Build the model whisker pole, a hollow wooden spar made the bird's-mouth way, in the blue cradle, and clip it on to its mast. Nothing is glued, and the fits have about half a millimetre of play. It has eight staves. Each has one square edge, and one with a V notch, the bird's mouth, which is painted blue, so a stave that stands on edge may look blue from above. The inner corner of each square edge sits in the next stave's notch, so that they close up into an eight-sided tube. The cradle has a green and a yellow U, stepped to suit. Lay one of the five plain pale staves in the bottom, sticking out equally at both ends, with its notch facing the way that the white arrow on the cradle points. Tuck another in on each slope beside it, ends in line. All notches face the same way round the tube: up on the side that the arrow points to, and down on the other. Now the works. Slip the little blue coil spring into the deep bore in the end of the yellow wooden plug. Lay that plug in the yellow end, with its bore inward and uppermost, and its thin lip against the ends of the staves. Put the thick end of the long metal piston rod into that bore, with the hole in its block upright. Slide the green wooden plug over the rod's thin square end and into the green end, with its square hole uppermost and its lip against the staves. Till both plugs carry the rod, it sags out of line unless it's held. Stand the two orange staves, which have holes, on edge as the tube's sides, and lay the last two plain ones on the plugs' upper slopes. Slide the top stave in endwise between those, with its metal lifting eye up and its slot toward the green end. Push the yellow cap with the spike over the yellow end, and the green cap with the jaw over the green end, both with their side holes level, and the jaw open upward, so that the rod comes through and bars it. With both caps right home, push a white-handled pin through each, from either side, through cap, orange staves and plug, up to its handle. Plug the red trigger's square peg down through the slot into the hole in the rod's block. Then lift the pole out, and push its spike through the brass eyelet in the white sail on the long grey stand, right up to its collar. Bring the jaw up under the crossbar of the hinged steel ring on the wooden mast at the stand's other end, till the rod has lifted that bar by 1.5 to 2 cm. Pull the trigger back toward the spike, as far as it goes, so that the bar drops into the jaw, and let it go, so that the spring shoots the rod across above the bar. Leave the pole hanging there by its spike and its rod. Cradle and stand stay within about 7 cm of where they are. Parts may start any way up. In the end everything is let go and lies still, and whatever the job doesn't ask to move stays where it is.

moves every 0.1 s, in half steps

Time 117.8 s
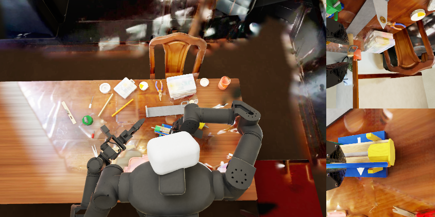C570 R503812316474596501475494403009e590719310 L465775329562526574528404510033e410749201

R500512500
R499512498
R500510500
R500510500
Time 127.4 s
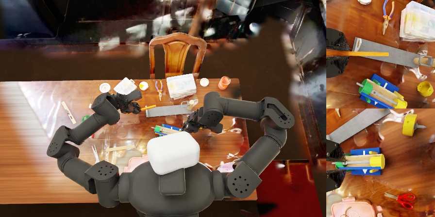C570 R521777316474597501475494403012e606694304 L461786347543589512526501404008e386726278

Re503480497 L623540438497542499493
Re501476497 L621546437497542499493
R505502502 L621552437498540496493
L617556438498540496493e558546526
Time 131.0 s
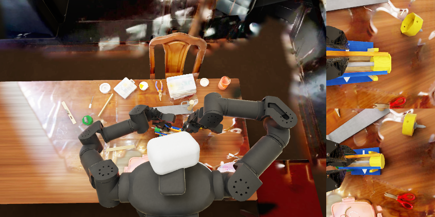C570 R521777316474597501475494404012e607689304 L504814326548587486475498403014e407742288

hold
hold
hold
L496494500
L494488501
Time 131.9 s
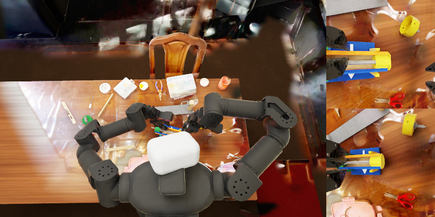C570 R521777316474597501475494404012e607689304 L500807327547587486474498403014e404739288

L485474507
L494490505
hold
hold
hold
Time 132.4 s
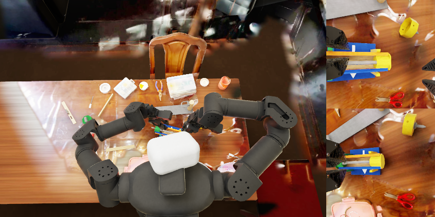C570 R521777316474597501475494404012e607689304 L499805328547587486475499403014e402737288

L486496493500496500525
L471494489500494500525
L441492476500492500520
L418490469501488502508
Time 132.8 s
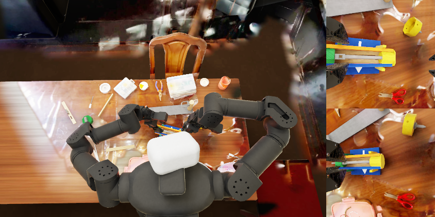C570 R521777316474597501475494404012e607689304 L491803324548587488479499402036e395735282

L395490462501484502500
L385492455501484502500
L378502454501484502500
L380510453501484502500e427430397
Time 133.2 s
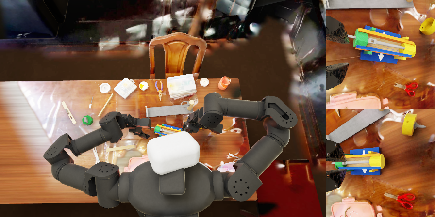C570 R521777316474597501475494404012e607689304 L469802316549587494490499401037e379724265

L377520452501484502500e438418403
L379528452499484503500
L377536452499482503500
L376540453499482503500
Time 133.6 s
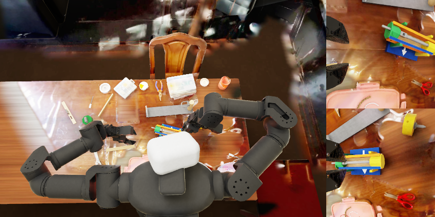C570 R521777316474597501475494404012e607689304 L450806309550587501500501400037e370708251

L373546448497484503500
L375548447497484503500
L387546450496484502500
L398542454496486502500
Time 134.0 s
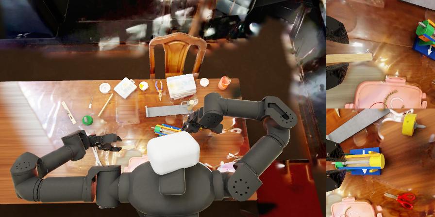C570 R521777316474597501475494404012e607689304 L425815299550586507512501401037e368693246

L426532468498490501500
L448524477499494503500
L477512488
L490504493
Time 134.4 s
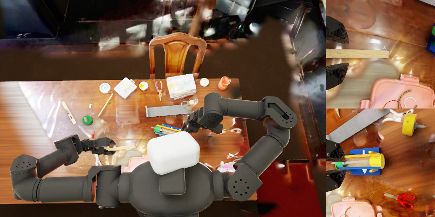C570 R521777316474597501475494404012e607689304 L416819295549587508515500401037e368692245

hold
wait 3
L506512499
L514524502
L521532502
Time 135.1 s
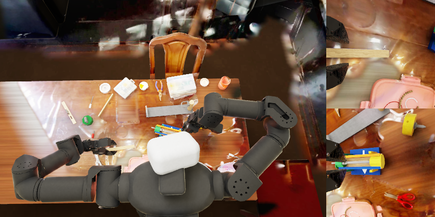C570 R521777316474597501475494404012e607689304 L418822295549587508515500401037e368694245

L520534504
L518528505
L515522504
L509516505
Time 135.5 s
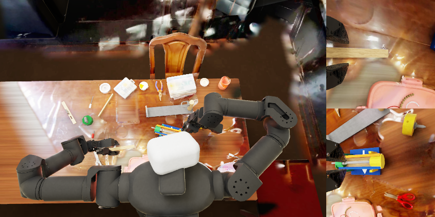C570 R521777316474597501475494404012e607689304 L421827295549587508515500401037e369700246

L506512504
L502506504
hold
hold
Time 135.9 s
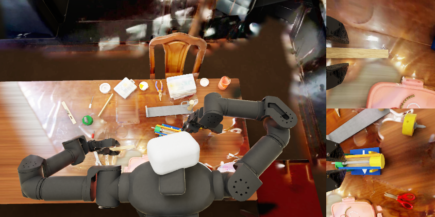C570 R521777316474597501475494404012e607689304 L422828296549587508515500401037e369701246

hold
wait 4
L500500500500498500463
L500500500500498500463
L501500497499500498472
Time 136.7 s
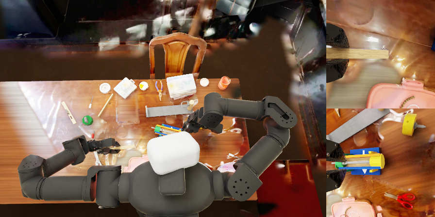C570 R521777316474597501475494404012e607689304 L421828296549587508516501401020e369701246

L501500497499500498481
L501500497500500500481
L502500499500500500481
hold
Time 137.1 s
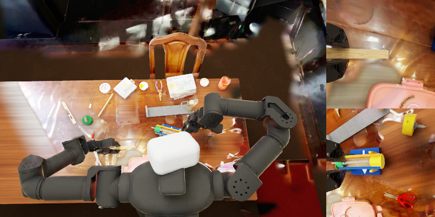C570 R521777316474597501475494404012e607689304 L421828296549587508516500401020e369701246

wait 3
L502494499
L502488499
L509472500502502499490
L518458505504502500490
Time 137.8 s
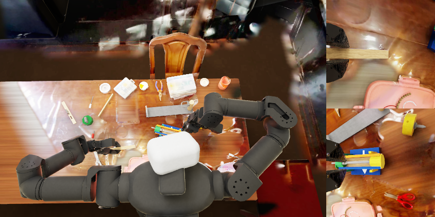C570 R521777316474597501475494404012e607689304 L423824296549587508515501401020e369699246

L549446517513508499490
L576440523520512495490
L609442527526516495490
L621448531529518496490
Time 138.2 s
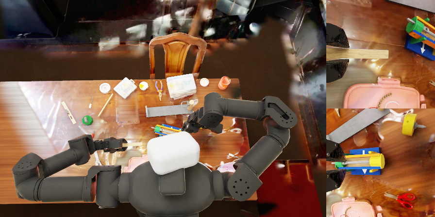C570 R521777316474597501475494404012e607689304 L439814300551584516507515401020e369696246

L639450531532520492490
L638454532532520494490
L639460531532518494490
L643460534534518493490
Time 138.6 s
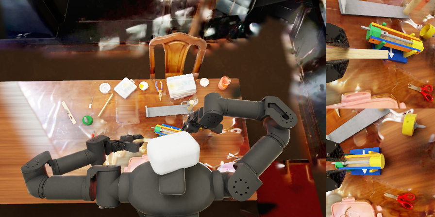C570 R521777316474597501475494404012e607689304 L461808306555579527495535406020e369706247

L644470531533518496490
L644478527531518497490
L637490521529516496490e566638501
L625502520527514497490e576626498
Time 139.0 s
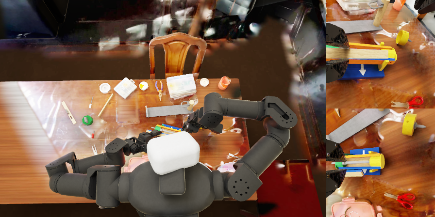C570 R521777316474597501475494404012e607689304 L491803314560570539483559421020e380733251

L587514513518506496490
L560514506510504498490
L526508504
L509502500
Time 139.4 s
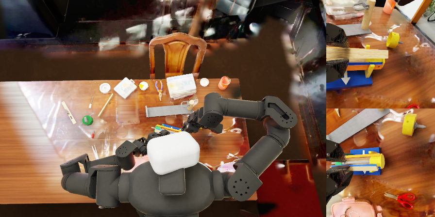C570 R521777316474597501475494404012e607689304 L502805315562566542482564426020e388744251

hold
hold
L498510501
L496520502
L500520500
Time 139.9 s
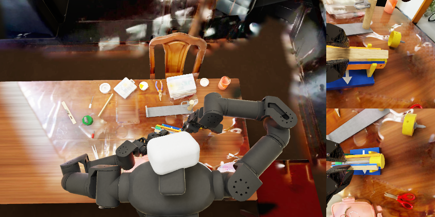C570 R521777316474597501475494404012e607689304 L501807316562566542481565426020e388744251

L501516497
L502512499
L501512497
L501510497
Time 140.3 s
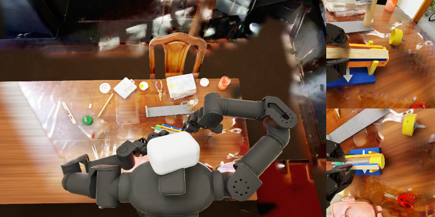C570 R521777316474597501475494404012e607689304 L501810316562566542481565426020e389745251

L501508497
L502504499
hold
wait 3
L500500500500500500514
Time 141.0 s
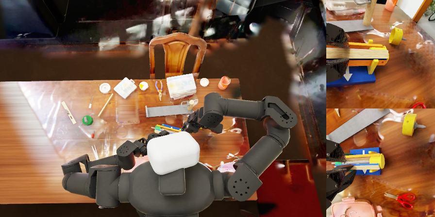C570 R521777316474597501475494404012e607689304 L501811316562566542481564426020e389745251

L500500500500500500505
hold
hold
hold
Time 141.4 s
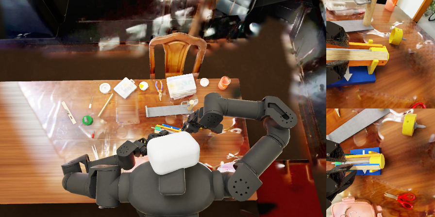C570 R521777316474597501475494404012e607689304 L501811316562566542481564426025e389745251

hold
L497496497
L493492494
L482482489
L474474486
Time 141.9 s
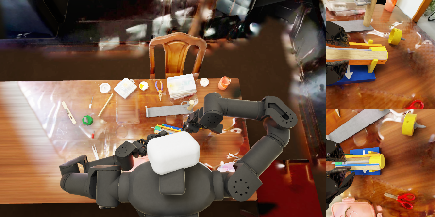C570 R521777316474597501475494404012e607689304 L499808314562566542481564426025e387743250

L468470484
L470470483
L481482491
L492492497
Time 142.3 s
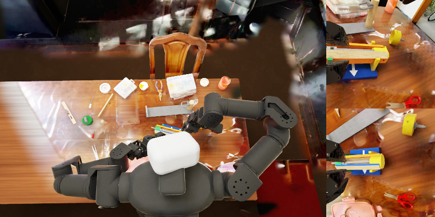C570 R521777316474597501475494404012e607689304 L495804311562566542481564426025e382737248

hold
hold
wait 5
L486496508497496499500
L472492515493490499500
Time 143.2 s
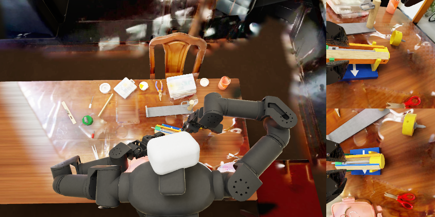C570 R521777316474597501475494404012e607689304 L493804312562567542483563424025e381735248

L441486534488482499500
L421480544483476497500
L396480560480468496500
L387480566478464495500
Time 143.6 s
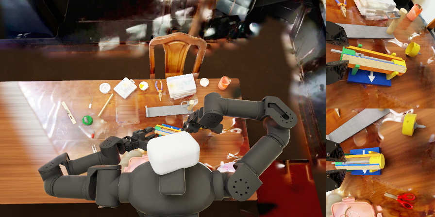C570 R521777316474597501475494404012e607689304 L477801319556571542502550413025e375725248

L378490571479464497500
L377498573479462498500
L375508572479460498500e488462497
L378508571480460496500e491474495
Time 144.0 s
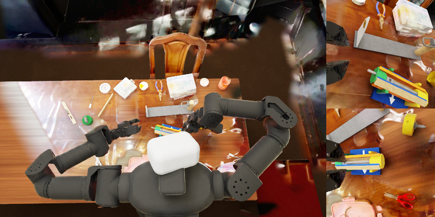C570 R521777316474597501475494404012e607689304 L454801332547577544528534410025e371714248

L378514566480460494500
L377516569482460495500
L379520568482460495500
L381520567482458495500
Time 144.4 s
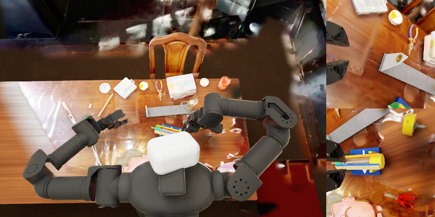C570 R521777316474597501475494404012e607689304 L430806344538582544554519418025e371714249

L383522566484458494500
L386522567486458493500
L385526565488456492500e526564519
L387528566488456492500e532568527
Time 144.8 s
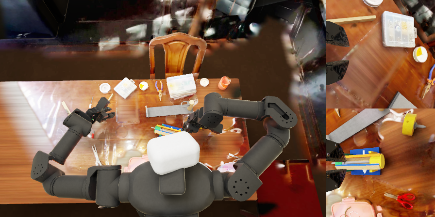C570 R521777316474597501475494404012e607689304 L406811356528585544576508436025e375723252

L399528559490460492500
L410522558492464493500
L435518540493474494500
L460512527496482495500
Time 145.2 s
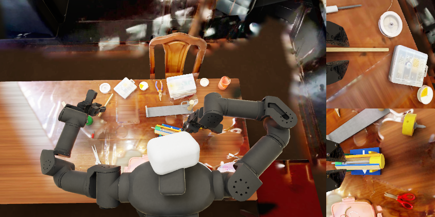C570 R521777316474597501475494404012e607689304 L390816365522587545589501454025e380731259

L482506513497492499500
L495504504
L503502501
hold
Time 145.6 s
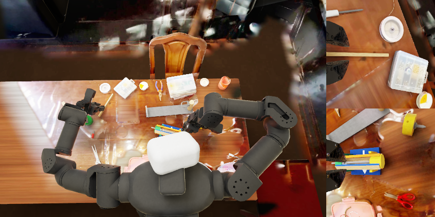C570 R521777316474597501475494404012e607689304 L388816366521587545590501456025e381731261

hold
L505514506
L509526511
L514532516
L512532517
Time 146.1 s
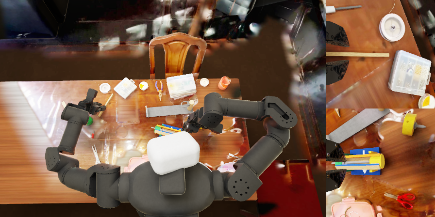C570 R521777316474597501475494404012e607689304 L389820368520587544590501456025e383734263

L511528515
L510524513
L507516510
L505510506
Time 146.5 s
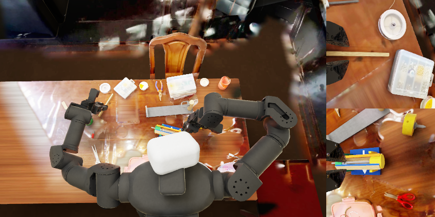C570 R521777316474597501475494404012e607689304 L390825370521587544590501456025e386736266

L503504503
hold
hold
hold
L501500502502500499475
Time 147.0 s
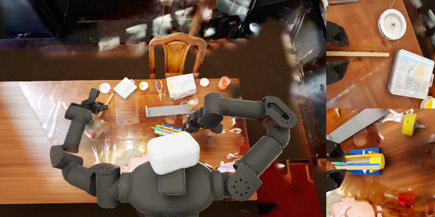C570 R521777316474597501475494404012e607689304 L391825371521587545590501456022e386736267

L503500501502500499475
L500500500499500498483
L500500500500500500493
L498500501500500500493
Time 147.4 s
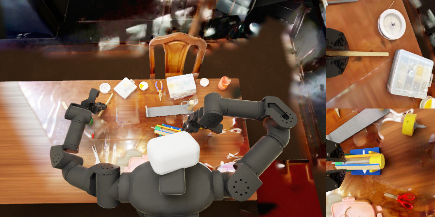C570 R521777316474597501475494404012e607689304 L391825371521587545590501456008e386736266

L500500500500500500493
hold
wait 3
L500494500
L500490500
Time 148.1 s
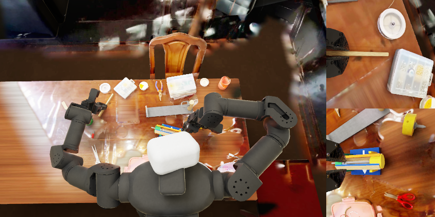C570 R521777316474597501475494404012e607689304 L391825371521587545590500456008e386736266

L505470498500502500493
L511456495501504502493
L536438488503514503493
L557430476504522505493
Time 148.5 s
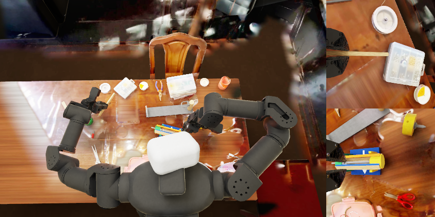C570 R521777316474597501475494404012e607689304 L395817369523587544588501453008e383733264

L581424465505530506493
L596424459505534506493
L603426456507538506493
L602426454510538507493e484478479
